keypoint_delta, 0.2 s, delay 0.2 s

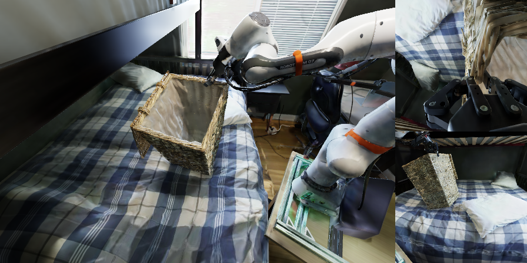R 46 352 727, -42 80 42, -36 28 -89, 19. Camera 906, 0 68 73, 100 0 0

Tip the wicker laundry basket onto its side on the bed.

R460478434491492499508486535
